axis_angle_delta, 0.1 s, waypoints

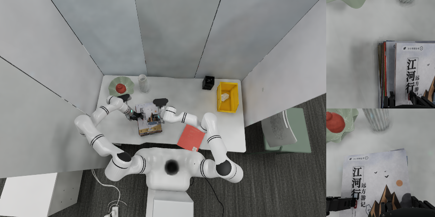R 337 109 107, 19 27 -94, 23 -95 -22, 43. L 311 237 113, -4 -31 -95, 21 -93 30, 32. Camera 16 49 1310, 30 1 -95, 6 -100 0

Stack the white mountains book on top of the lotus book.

right position: 0.0 -0.3 0.4; rotation: 0.88 0.07 0.47 2.9; gripper: 4.0
left position: -0.1 0.3 0.9; rotation: -0.89 -0.32 0.31 2.3; gripper: 2.9
